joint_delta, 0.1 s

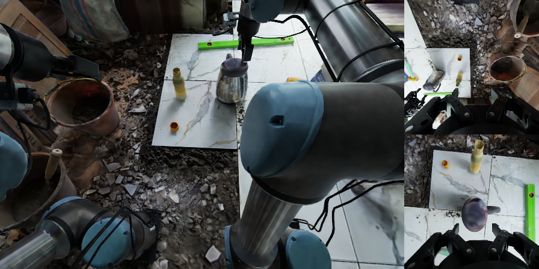R joints 91 -64 71 -96 -90 85, 671 -118 244, 0 0 -100, 100 10 0, 88. L joints 72 -127 111 -103 -83 -16, 371 314 439, 51 -3 -86, 1 100 -3, 88. Camera 79 -2 752, 42 5 -90, 5 -100 -3

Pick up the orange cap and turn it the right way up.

R499497500500502499500
